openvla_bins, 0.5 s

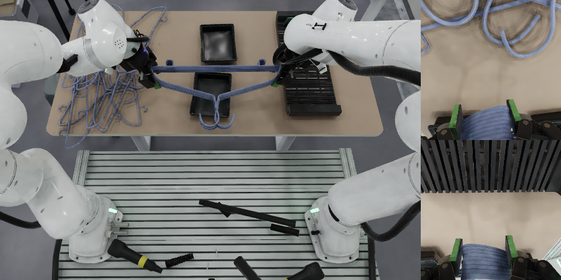R 227 -224 1060, -37 39 84, 2 91 -41, 54. L -186 -217 1060, 38 38 84, -2 -91 42, 58. Camera 945, 0 -42 -91

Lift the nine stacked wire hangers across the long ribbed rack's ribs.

141 119 124 128 128 128 47 141 120 124 128 128 128 54
